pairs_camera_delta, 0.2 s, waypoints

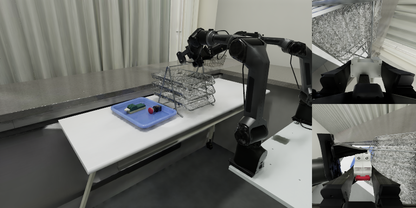R 230 -252 992, -87 39 31, 37 10 92, 37. L 203 -245 998, 11 20 97, -33 -92 22, 74. Camera 472, 0 -92 -39

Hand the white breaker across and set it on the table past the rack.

R: position x=+0 y=-5 z=-1 rotation rx=+0.2 ry=-0.2 rz=+0.8 grip=-17 | L: position x=-1 y=+0 z=-1 rotation rx=+0.1 ry=-0.1 rz=-0.1 grip=-17
